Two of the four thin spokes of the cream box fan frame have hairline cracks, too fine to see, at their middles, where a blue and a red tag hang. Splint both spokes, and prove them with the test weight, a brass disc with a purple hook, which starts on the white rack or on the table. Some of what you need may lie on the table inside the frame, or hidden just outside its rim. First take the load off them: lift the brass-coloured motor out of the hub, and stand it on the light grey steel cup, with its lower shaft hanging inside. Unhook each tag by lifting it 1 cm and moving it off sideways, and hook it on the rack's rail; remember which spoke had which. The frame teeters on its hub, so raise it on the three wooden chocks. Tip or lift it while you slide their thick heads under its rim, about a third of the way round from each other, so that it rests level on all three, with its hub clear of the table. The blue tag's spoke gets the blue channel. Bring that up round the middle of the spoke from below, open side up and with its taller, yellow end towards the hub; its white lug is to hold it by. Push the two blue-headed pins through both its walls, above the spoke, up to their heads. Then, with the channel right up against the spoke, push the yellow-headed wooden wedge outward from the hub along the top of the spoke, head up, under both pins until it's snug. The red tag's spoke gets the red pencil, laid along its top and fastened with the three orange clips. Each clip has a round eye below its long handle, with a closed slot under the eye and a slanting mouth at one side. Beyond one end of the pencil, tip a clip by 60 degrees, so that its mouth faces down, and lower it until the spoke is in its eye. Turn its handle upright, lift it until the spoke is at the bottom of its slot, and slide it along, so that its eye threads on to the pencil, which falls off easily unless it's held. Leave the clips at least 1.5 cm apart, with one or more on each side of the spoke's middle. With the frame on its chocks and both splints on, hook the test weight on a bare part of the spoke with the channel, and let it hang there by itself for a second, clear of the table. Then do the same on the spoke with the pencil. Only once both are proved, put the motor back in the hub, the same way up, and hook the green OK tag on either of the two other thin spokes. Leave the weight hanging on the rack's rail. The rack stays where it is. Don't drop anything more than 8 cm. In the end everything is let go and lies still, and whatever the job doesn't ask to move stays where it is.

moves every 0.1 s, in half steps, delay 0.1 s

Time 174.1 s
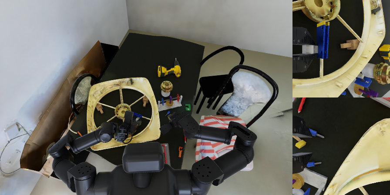C555 R539777393503593536449471581035e609704325 L476774395524571566594500466018e380731319

R518514507478530495500
R516514505478530497500
R518512507482530497500
R514510507484526497500
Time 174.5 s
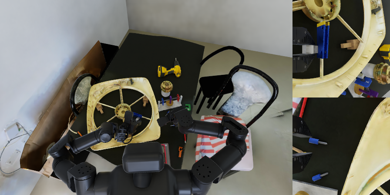C555 R543780393512597521465485592035e604705332 L476774395524571566594500466018e380731319

R512508505488520497500
R510506506490516498500
R510508502490516498500
R510508504490516498500
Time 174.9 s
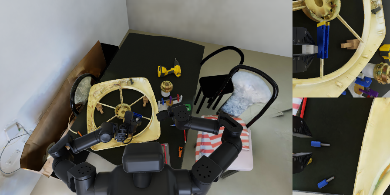C555 R546782394516598510478494597035e600706336 L476774395524571566594500466018e380731319

R510508502490514498500
R508506502494510498500
R504502500496506500500e494484510
Re498484506
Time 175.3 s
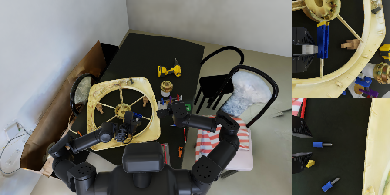C555 R547784393517598502487501599035e597706339 L476774395524571566594500466018e380731319

R502496506
hold
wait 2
L500506500
L500512500
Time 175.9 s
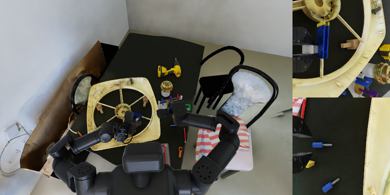C555 R548784394517598502487500599035e597704339 L476774395525571566594500466018e380731318

L498530500
L498542502
L498550498
L500550500
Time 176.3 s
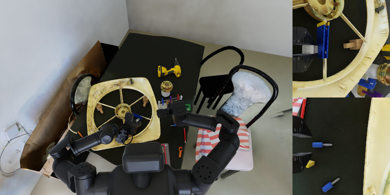C555 R548784394518598502487500599035e597704339 L476781395524570567594500466018e380733317

L502532498
L500526498
L502526502
L500530500
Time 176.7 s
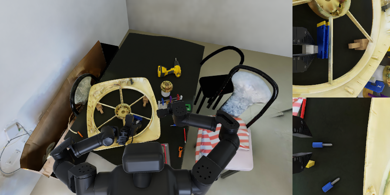C555 R548784394518598502487500599035e597704339 L476787395524570567594500466018e380735316

L502518498
L502508500e504512494
L504502502e506510494
L504500508
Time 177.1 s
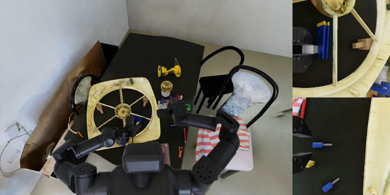C555 R548784394518598502487500599035e597704339 L476790395524571566594500466018e381737315

L505498512
L505498514
L505496516
L505496518
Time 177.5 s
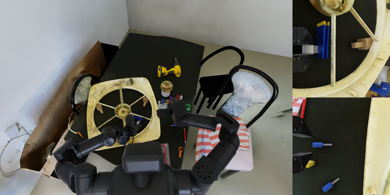C555 R548784394518598502487500599035e597704339 L477791397524571566594500466018e382738316

L505496516
L504496510
L502496504
L502496502
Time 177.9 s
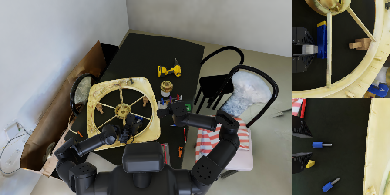C555 R548784394518598502487500599035e597704339 L477790399524571566594500466018e384738317

L502496502
L502498502
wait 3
L502494504502498500490
L502492504
L502490502
L500488502
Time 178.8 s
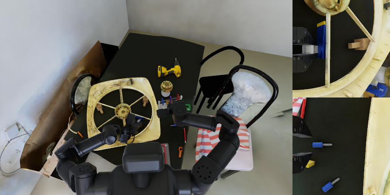C555 R548784394518598502487500599035e597704339 L478789399524571567594500467018e384738317

L500486502
L500486502
L500486500
L498484502
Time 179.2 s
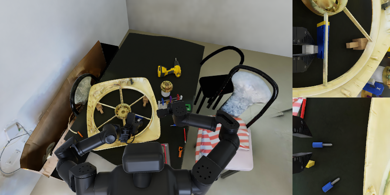C555 R548784394518598502487500599035e597704339 L478787399524571567594500466018e384737318

L498486502
L498486502
L498484502
L498488502
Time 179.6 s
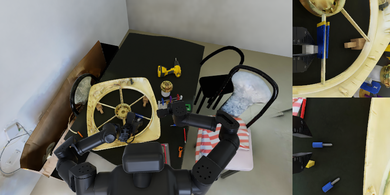C555 R548784394518598502487500599035e597704339 L478784399524571567594500466018e384737318

L498488502
L500486500
L500488502
L506494500
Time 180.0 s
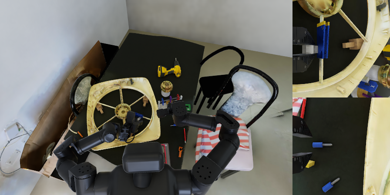C555 R548784394518598502487500599035e597704339 L478782399524571567594500466018e384736319

L510496498
L512496497
L512496497
L514496495
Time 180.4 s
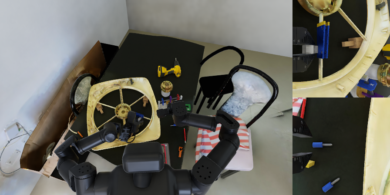C555 R548784394518598502487500599035e597704339 L480782399524571567594500467018e385737320

L512496497
L512498497
L512498495
L512498497
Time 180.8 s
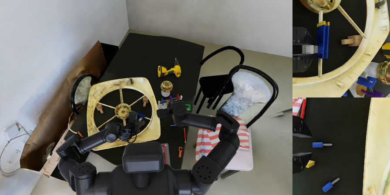C555 R548784394518598502487500599035e597704339 L482781398524570567594500467018e386737320

L506498498
hold
hold
hold
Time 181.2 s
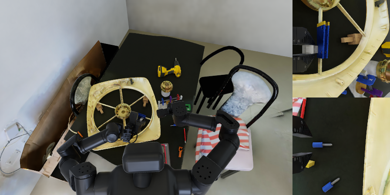C555 R548784394518598502487500599035e597704339 L483781398524570567594500467018e387738321

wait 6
R500506500
R502512500
R504526498
R506532498
R504524496
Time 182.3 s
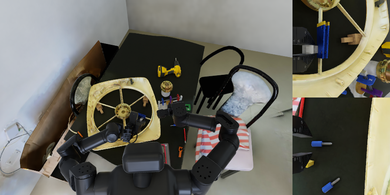C555 R548788395518598503487500599035e597705339 L483781398524570567594500467018e387738321

R502520496
R502520498e498498502
R502518498e498498502
R502508500
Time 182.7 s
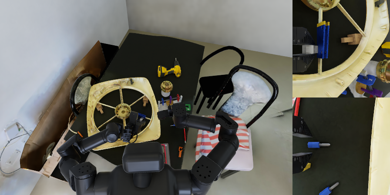C555 R549791394517598502488500599035e597707339 L483781398524570567594500467018e387738321

R502510500
R502514500
R502516498
R500514498
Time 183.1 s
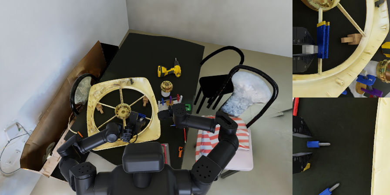C555 R549793394518598502488500599035e596707339 L483781398524570567594500467018e387738321

R500508498
hold
hold
hold
R500502500500500500465
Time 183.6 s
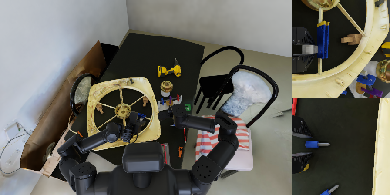C555 R550794394518598502487500599035e596708339 L483781398524570567594500467018e387738321

R500502500502500500465
R500500500500500500474
R500500498500500500487
R500500498500500500487
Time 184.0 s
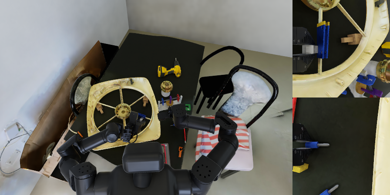C555 R549795394518598503487500599013e597707339 L483781398524570567594500467018e387738321

R500500498500500500487
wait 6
R500486500
R500474500
R490440508504490504490
R481416511508482508490
R471402521511476515490
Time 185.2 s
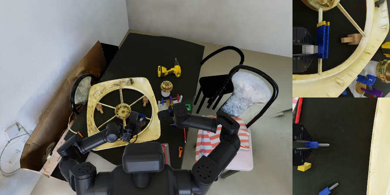C555 R548785394515599505481498598013e599704337 L483781398524570567594500467018e387738321

R463400522513472517490
R453418528513470517490
R443438529513468519490
R438458533513472517490
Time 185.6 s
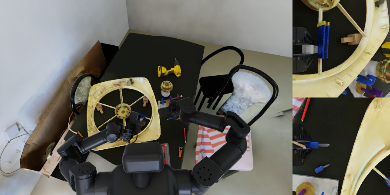C555 R537769399500599515460486591013e603699334 L483781398524570567594500467018e387738321

R440470535513474517490
R455484524507480512490
R455492522506482510490e489494512
R441494529509478512490e485496517
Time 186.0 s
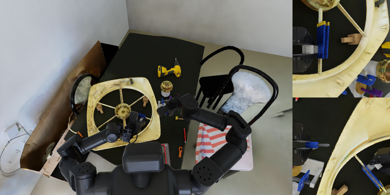C555 R527765405487597521449475582013e603698335 L483781398524570567594500467018e387738321

R449494526508482510490
R449498524506482510490
R439498527509478512490
R447500526508480510490
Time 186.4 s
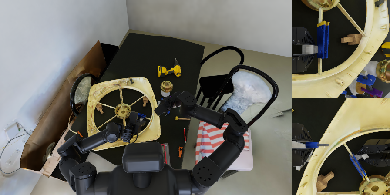C555 R515764410475594525440465572013e600699338 L483781398524570567594500467018e387738321

R447500526508480510490
R437500531509478512490
R445500526508480510490
R447504528508480510490
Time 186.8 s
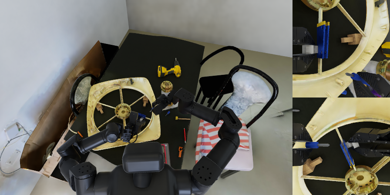C555 R504764415465590526433456560013e594701342 L483781398524570567594500467018e387738321

R439504531509478512490
R449506526506482510490
R449512526505480512490
R443516529509476514490
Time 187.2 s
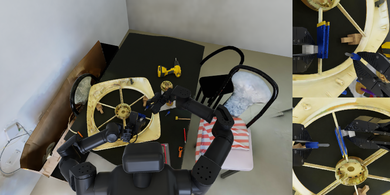C555 R494765420454586525429448548013e588703346 L483781398524570567594500467018e387738321

R455518522508482510490
R467526517506488506490
R471532513504488506490
R474534509504488506490
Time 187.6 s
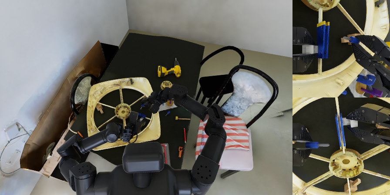C555 R485769425445580523428440535013e580706350 L483781398524570567594500467018e387738321

R480528509504490504490
R484522505502492504490
R488516503500494502490
R492512498500496502490
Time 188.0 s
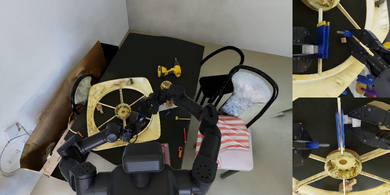C555 R481774426441578521428437529013e574708352 L483781398524570567594500467018e387738321

R490508494
R490510490502498500490
R489508487502496500490
R491508488
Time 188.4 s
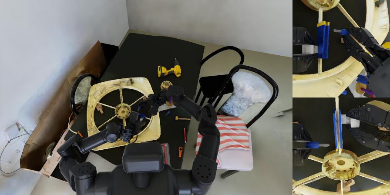C555 R479775425440577521428436527013e573709352 L483781398524570567594500467018e387738321

R494504492
R496502496
hold
hold
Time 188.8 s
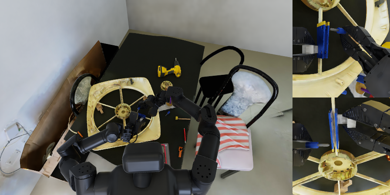C555 R478776424439577520428436527013e574709351 L483781398524570567594500467018e387738321

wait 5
R498498496502502500490
R496498494504504500490
R496500492
R498500492
R498498490
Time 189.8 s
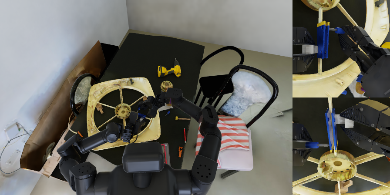C555 R478776423440577522428436526013e576710351 L483781398524570567594500467018e387738321

R497498488
R496498490
R496498490
R497500488
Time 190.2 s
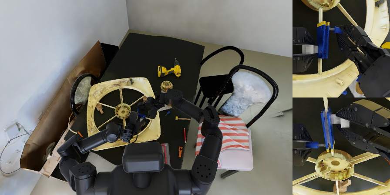C555 R477776421440576523428436527013e577710350 L483781398524570567594500467018e387738321

R497500488
R497500488
R497500486
R497500488
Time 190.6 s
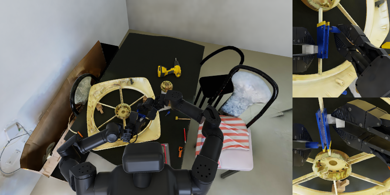C555 R476776419440576523428435527013e579710349 L483781398524570567594500467018e387738321

R497500488
R497500486
R497500488
R498500494
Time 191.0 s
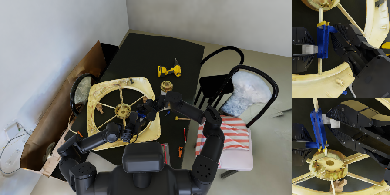C555 R475776416440576523428435527013e580711349 L483781398524570567594500467018e387738321

hold
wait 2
R500500498500498500523
R500500498500498500523
R500500500500500500520
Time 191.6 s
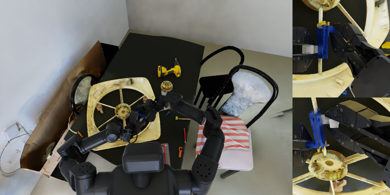C555 R475776416440576522428436526027e580711349 L483781398524570567594500467018e387738321

R500500502500502500509
hold
hold
R504500504
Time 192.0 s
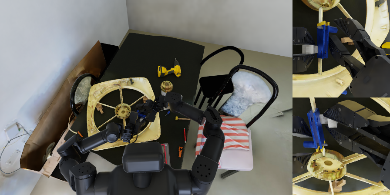C555 R475776415440576522428435526035e580711348 L483781398524570567594500467018e387738321

R504500504
hold
R502500504
R510488500
R518478495
R530446497498504494500
R536420500496508490500
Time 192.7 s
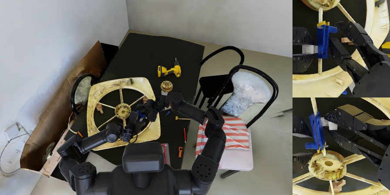C555 R479773414442579522427438529035e583708348 L483781398524570567594500467018e387738321

R542398508497512486500
R552402510497514480500
R559428513497514480500
R563454513497512484500
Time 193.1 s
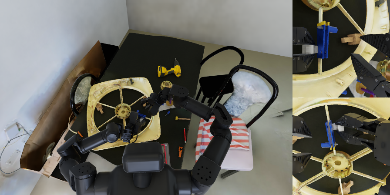C555 R490756415455586523422449538035e588700347 L483781398524570567594500467018e387738321

R567474513495512484500
R569482513497512484500
R572490511497512484500
R576496509495514484500
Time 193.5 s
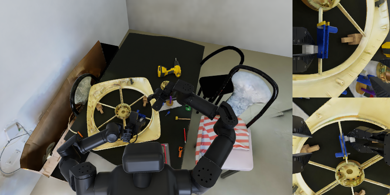C555 R504753417468592523420461546035e591695345 L483781398524570567594500467018e387738321

R572504511495514482500
R570512511495514482500
R570516511495514482500
R566530511495514482500
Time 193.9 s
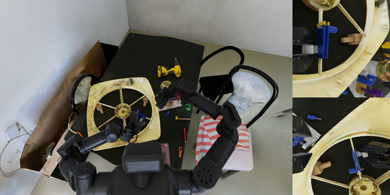C555 R519755419483596521421473555035e593694344 L483781398524570567594500467018e387738321

R560542511495514482500
R556550506493514482500
R542558504493512484500
R530566503493510484500
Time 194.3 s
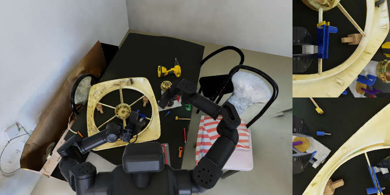C555 R529762421495598519424484563035e592694344 L483781398524570567594500467018e387738321

R524566501495510486500
R516544501496506490500
R510536500496504492500
R508534502498504494500
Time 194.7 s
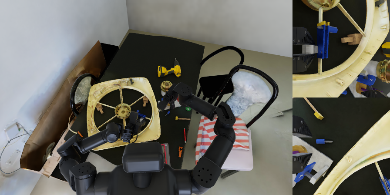C555 R534773421505599516427493568035e589698346 L483781398524570567594500467018e387738321

R508536498498504494500
R506530500498504494500
R502524502e488498507
R504518502498502496500
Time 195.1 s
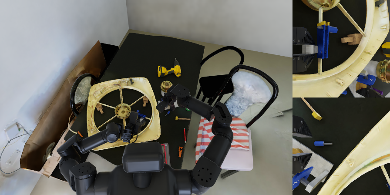C555 R535779421509599514428497569035e587699347 L483781398524570567594500467018e387738321

R506514502
R502512502500504498500
R504514502500504498500
R504516502498502496500
